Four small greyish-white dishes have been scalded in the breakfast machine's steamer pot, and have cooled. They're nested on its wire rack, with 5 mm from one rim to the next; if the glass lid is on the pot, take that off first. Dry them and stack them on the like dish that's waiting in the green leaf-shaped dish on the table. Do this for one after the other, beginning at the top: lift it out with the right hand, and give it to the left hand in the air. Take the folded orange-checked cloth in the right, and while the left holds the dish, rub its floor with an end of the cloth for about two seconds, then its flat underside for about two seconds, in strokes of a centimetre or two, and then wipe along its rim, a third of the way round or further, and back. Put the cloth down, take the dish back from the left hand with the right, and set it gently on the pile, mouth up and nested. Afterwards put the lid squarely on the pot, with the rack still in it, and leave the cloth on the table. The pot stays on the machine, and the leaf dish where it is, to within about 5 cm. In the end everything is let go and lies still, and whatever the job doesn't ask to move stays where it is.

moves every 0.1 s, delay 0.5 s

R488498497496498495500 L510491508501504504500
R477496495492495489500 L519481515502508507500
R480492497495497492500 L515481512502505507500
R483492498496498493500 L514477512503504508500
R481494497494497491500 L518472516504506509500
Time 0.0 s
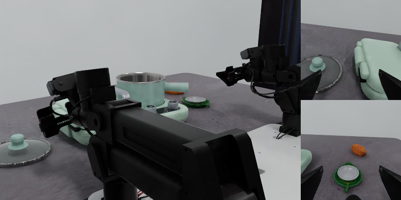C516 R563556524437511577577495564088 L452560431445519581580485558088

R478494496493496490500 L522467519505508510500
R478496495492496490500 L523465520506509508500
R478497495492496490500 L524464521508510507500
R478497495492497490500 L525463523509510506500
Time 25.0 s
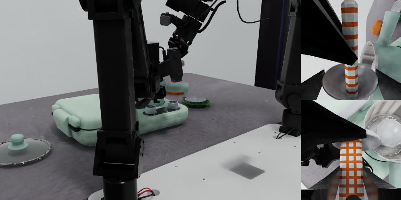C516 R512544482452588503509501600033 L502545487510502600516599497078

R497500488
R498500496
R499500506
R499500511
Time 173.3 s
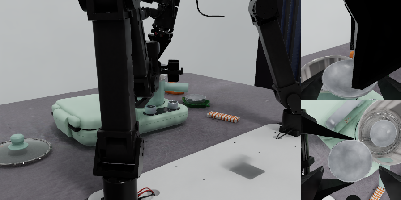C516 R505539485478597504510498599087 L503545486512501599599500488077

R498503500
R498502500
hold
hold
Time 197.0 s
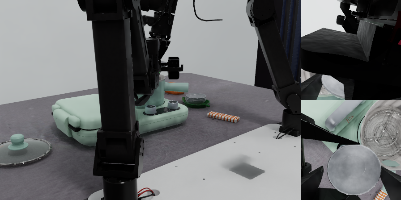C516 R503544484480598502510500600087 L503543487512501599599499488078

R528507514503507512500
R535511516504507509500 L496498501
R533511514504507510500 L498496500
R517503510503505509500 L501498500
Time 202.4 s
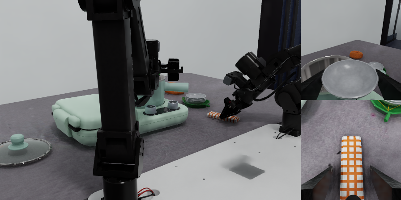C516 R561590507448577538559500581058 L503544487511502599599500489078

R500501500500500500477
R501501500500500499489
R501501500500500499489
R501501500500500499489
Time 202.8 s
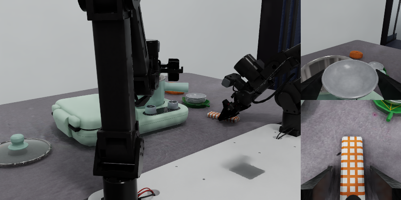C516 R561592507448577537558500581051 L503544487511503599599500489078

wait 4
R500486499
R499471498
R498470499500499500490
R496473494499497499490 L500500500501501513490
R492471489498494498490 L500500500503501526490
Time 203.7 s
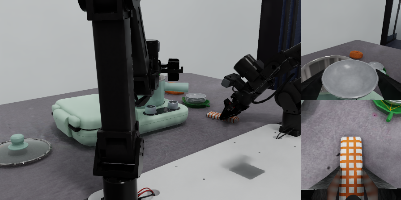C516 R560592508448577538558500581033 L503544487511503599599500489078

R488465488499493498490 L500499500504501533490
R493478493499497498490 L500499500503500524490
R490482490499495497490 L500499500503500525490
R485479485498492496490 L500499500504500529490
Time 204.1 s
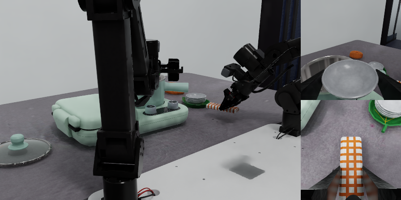C516 R560582507448577537557499582033 L503544487512503599599502488078

R479473483498490497490 L501499500504500534490
R487482489499494498490 L501498500503500524490
R487483488499493498490 L499499500503500525490
R483479485499491497490 L499499500504500529490
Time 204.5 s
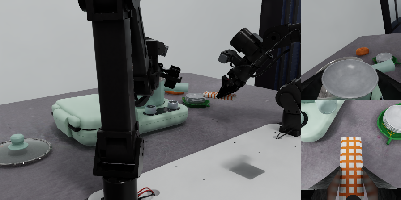C516 R556572503447579531549499587033 L503545487512503599593534487078

R478474482498489497490 L499499500505500534490
R487483488499492498490 L499498500504500524490
R487484487499492498490 L500498500504500526490
R482480483498490497490 L500499500504500531490
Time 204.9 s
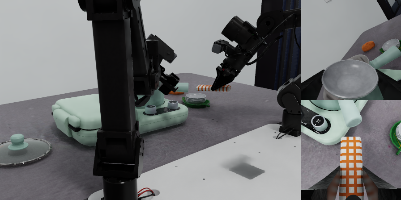C516 R549564498447582523538498592033 L503545487513504599576564488078

R478476481498489497490 L500499500504500535490
R478479483498491497490 L500500499503500523490
R480484487499494498490 L500500498502499510490
R483488490499496499490 L500500498502499502490
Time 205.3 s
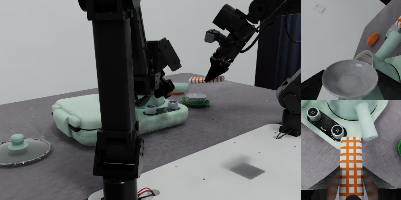C516 R543556493448584516527498596033 L503545487513503599548587491078

R489492493 L499501498
R490493495499498500490 L499503498
R490494496 L499502498
R490494496 L499502498
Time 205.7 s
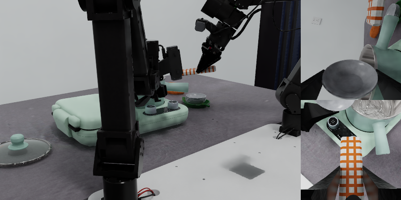C516 R535548487450586508515499599033 L503545487513503599517598494078

R492495496 L499502499
R492495496 L500501499
R495497497
R495497499
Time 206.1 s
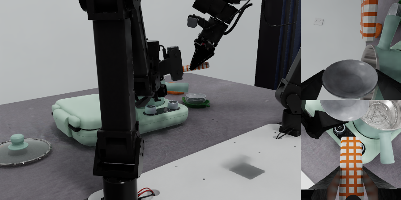C516 R530545484451587506511499599033 L503544487512502599516599496078

R494496499
R493496498
R495498499
R498499500
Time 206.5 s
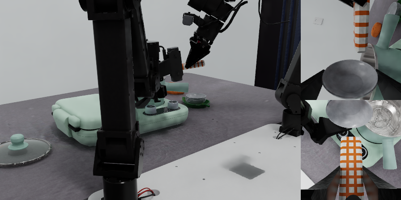C516 R527544483451587505510500600033 L503545487512502599516599496078

R499498500
R499498500
R499498501
hold
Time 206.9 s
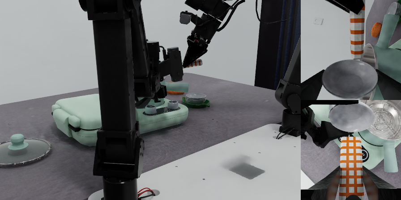C516 R525543482451587505509500600033 L503545487512502599516599496078

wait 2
R489500500
R478501499
R475501498
R476500499
R481499499
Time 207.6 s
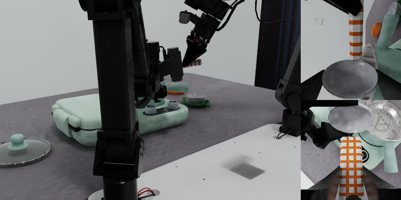C516 R524543482451587505510500599033 L503545487512502599516599496078

R485500499
R493500504
R498500509
R499500511 L503500500
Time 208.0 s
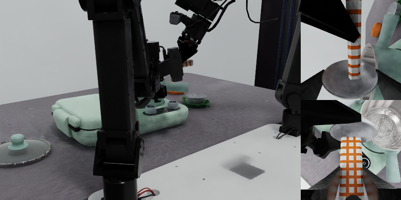C516 R517543482452587505510500599033 L503545487512502599516599496078

R500499512 L503500500
R498499503 L503500500
R497500495 L502500500
R496500490
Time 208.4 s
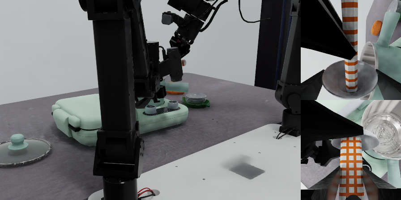C516 R513543482452588505511500599033 L502545487510502599516599496078

R495500487
R497500495
R498499504
R499499509
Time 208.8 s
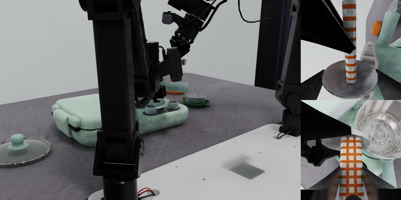C516 R514543485452588506511500599033 L502545487510502599516599496078

R499499512
R498499504
R496500495
R496500490
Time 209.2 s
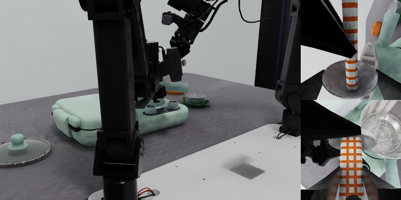C516 R513544483452588506511500599033 L502545487511502599516599496078

R495500487
R496500496
R498500505
R499500510
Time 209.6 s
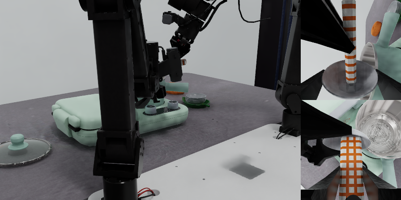C516 R514543485452588505511500599033 L502545487511502599516599496078

R499500512
R498500504
R496500494
R496500490
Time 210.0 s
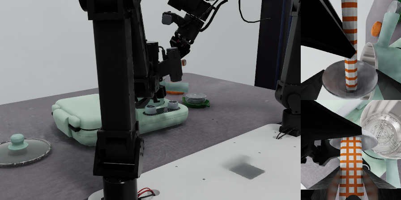C516 R513543483452588505511500599033 L502545487511502599516599496078

R495500487
R500499493
R504499498
R506498500
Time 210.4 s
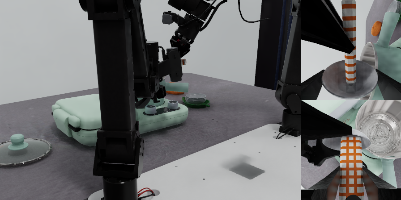C516 R514543485452588505511500599033 L502545487511502599516599496078

R507499501 L498500500
R507500501 L497500500
R508501501 L497500500
R508502501 L498500500
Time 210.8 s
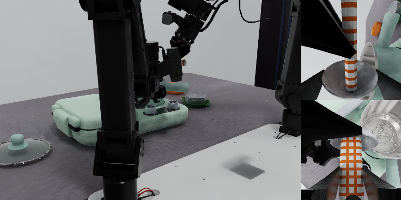C516 R514543482452587506511499599033 L503545487512502599516599496078

R505502500 L498500500
R502502499 L498500500
R501502499
R501502499
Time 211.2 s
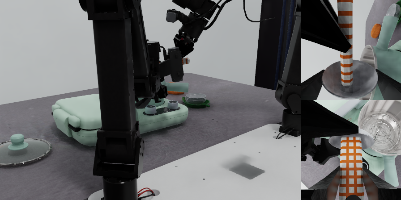C516 R516542483450587506511500599033 L504545486513502599516599496078

R501502499
R501502499
R501502499
hold
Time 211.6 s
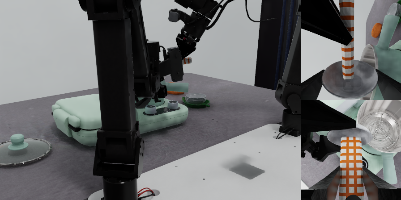C516 R517542483450587506512500599033 L503544486512502599516599496078

hold
hold
R515497498 L500500500498500481490
R529494497 L500500500496500462490
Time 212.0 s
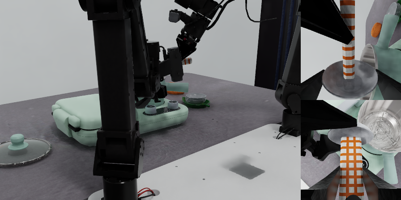C516 R518542483451587505511500599033 L503545486512502599516599496078

R527493497 L500500500496500463490
R522496498 L500500500495500457490
R521498497 L500500500494500448490
R514498498 L501500500494500440490
R505499499 L501500500494500438490
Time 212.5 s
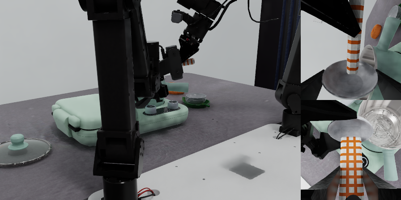C516 R521542483451587505511500599033 L503545486512502599530595494078

L501499500493500437490
L501499500493501437490
L500500500493501438490
L501500501494501438490
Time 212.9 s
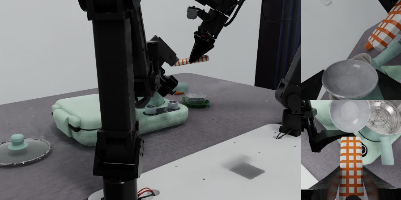C516 R530540482451587505510500599033 L503545486512502599577563490078

L502500500494501438490
L502499500494501438490
R493501500 L502499500493501438490
R486502500 L502500500493501439490
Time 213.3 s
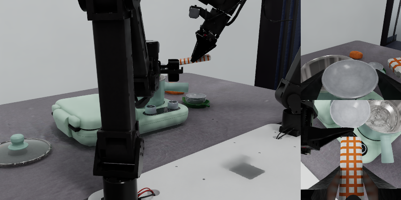C516 R531540482451587505510500600033 L503544486511502599599489489078

R480501500 L502501500493501439490
R478501500 L502500500493501439490
R479500500 L502500500496501461490
R480499500 L502500499498501483490
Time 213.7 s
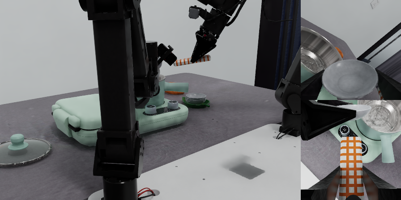C516 R531540482451587505510500599033 L503544487511501599561421494078

R485500500 L502500499500501496490
R488499500
R493498505
R496498510
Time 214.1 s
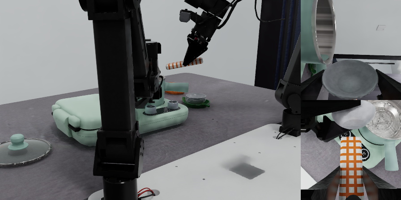C516 R524542481452588505510500599033 L503544487511502599492400503078

R498498513
R498497513
R497497503
R496497494
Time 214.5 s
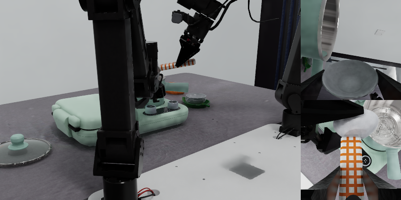C516 R520543481452588505510500599033 L503544487511502599482402504078

R496497489
R496498488
R496498497
R497498507
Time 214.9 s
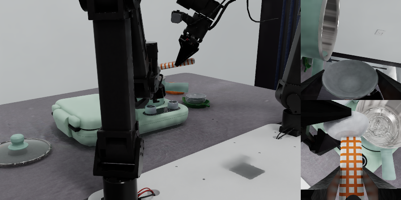C516 R520543485452588505511500599033 L503544486511502599483402504078

R497498511
R497498513
R496498504
R496497495
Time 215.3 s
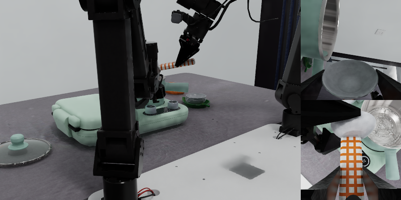C516 R520543482452588505510500599033 L503544486511502599483402504078

R496497490
R495498488
R496498498
R497498507
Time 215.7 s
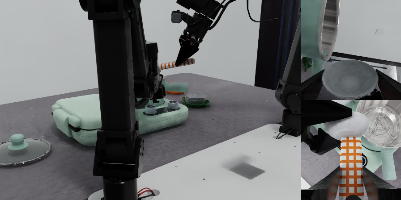C516 R520543484452588505511501599033 L503544486511502599483401504078

R497498510
R497498513
R496497504
R496497495
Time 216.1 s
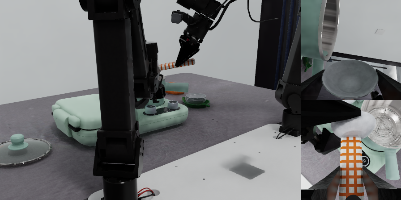C516 R520543482452588505510500599033 L503544486511502599483401504078

R496498490
R496498487
R500497494
R503496500
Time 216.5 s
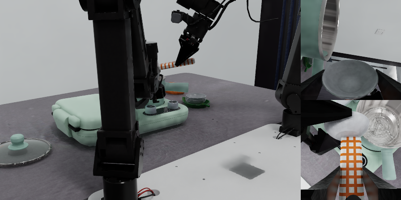C516 R520543485452588505511501599033 L503544486511502599483401504078

R505497503
R506498503 L498500501
R507499503 L498500501
R508499503
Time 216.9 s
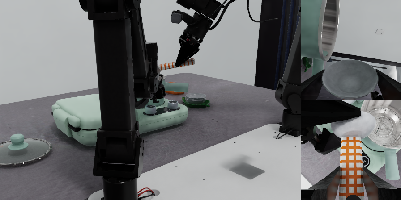C516 R520542482452588505510500599033 L503544486511502599483401504078

R507500502
R503500501
hold
hold
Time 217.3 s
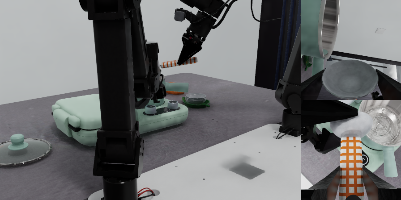C516 R522541482451587506511500599033 L504544486512502599483402504078

hold
R507499504 L500499500503500522490
R515498508 L500499500505500545490
R516496513 L500499500507500558490
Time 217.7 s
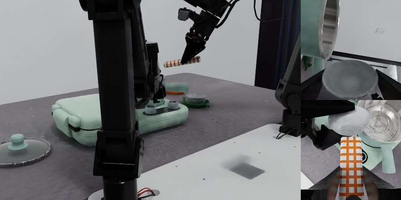C516 R524541483451587506511500599033 L504544486512502599483401504078

R513496515 L500500500507500561490
R503498515 L500500500507500562490
R496499513 L500499500507500558490
R494498508 L500499500505500540490
R494498506 L500499500504500537490
R493496506 L500499500505500538490
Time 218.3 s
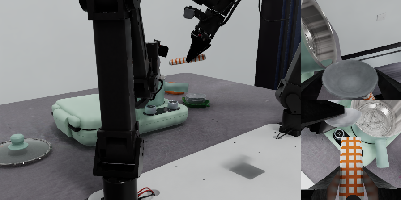C516 R528540487451587506512500599033 L504544486512502599535406497078

R493497506 L501499501504500538490
R495497503 L501499501503500524490
R494497503 L501499500504500529490
R493497505 L501499500505500540490
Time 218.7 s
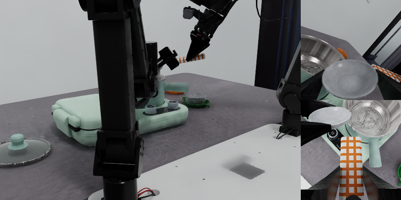C516 R528540491452588505511500599033 L504545486512502599584446491078

R494498505 L501499500504500537490
R495497503 L500500500505500543490
R495497503 L500500500506500552490
R496497502 L501499500505500537490
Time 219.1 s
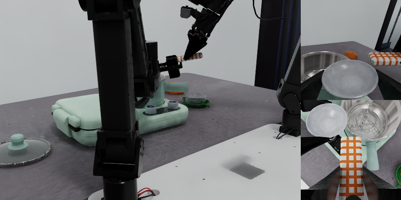C516 R526540493452588505511500599033 L503545486512502599598485488078

R497498501 L501499500502500516490
R497498500 L501499500501500503490
R497498500
R498498500
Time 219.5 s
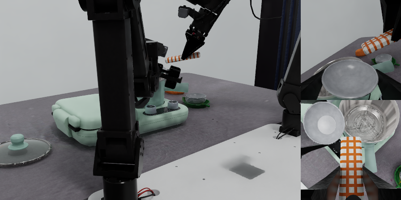C516 R525539495452588505511500599033 L503545486512502599592537488078

R498498500
R498498500
R499498500
hold
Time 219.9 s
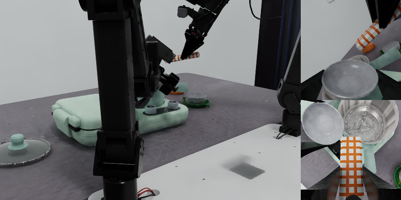C516 R525539495452588505511500599033 L503545486513502599580559489078

hold
hold
R500507493
R500514486
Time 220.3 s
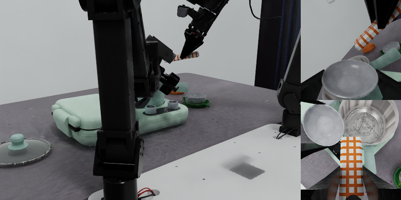C516 R524539495451587505511500599033 L503545486512502599580558489078

R500516484
R500514487
R500510491
R500508494
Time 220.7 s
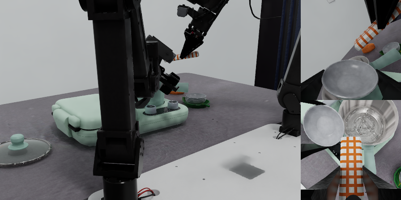C516 R524539495451587505510500599033 L503545486512501599581558489078

R500505498
R500503499
R500502502
R500501504
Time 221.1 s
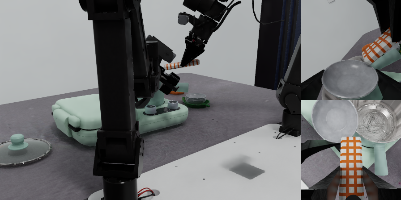C516 R524544489451587504509501600033 L503545486512501599581558489078

R498499507
R496497510
R493494510
R491493510
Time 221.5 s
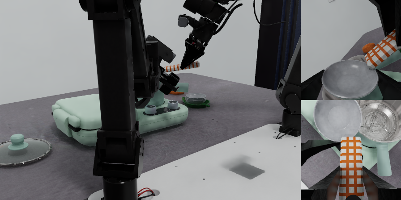C516 R524545488450587505510500600033 L503545487512502599581558490078

R489492508
R488492506
R487492503
R487492501
